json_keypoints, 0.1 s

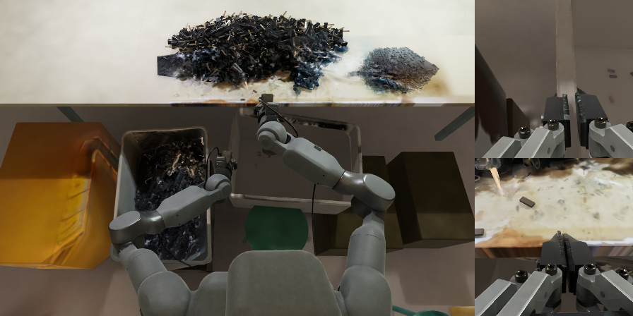R 759 -44 25, 82 -1 -57, -1 -100 0, 5. L 618 104 -219, 70 -11 -70, -9 -99 7, 5. Camera 53 52 1046, 40 1 -91, 0 -100 -1
{"right": {"points": [660.5, -43.2, 93.7, 759.1, -31.5, 25.2, 758.8, -56.6, 25.1]}, "left": {"points": [533.9, 117.0, -134.3, 617.0, 91.7, -218.0, 619.2, 116.7, -219.6]}}

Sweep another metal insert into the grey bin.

{"right": {"points": [689.8, -35.9, 91.2, 787.9, -23.2, 22.1, 788.0, -48.7, 22.3]}, "left": {"points": [533.9, 117.3, -134.6, 617.2, 94.4, -218.4, 619.0, 114.2, -219.8]}}
